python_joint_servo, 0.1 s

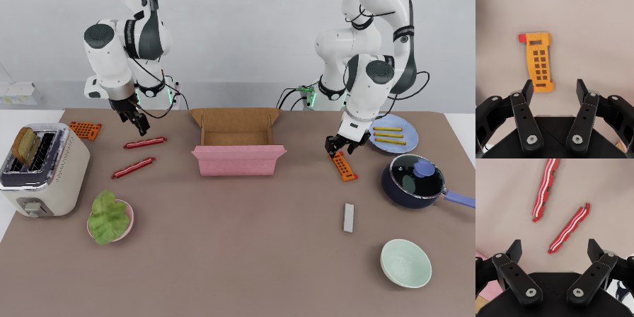R joints -14 -24 18 -143 6 116 40, 398 -361 152, -4 -3 -100, -63 -78 4, 87. L joints -1 -11 -14 -140 -3 129 -23, 447 327 90, -1 2 -100, 25 -97 -2, 63. Camera 1052 -32 900, -58 1 -81, 0 100 2
right.servo_j([-0.240, -0.424, 0.315, -2.489, 0.112, 2.029, 0.697])
right.gripper.move(0.087)
left.servo_j([-0.012, -0.197, -0.236, -2.451, -0.047, 2.250, -0.406])
left.gripper.move(0.063)

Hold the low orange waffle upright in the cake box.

right.servo_j([-0.283, -0.490, 0.274, -2.544, 0.114, 1.981, 0.738])
left.servo_j([0.013, -0.182, -0.210, -2.508, -0.051, 2.331, -0.385])
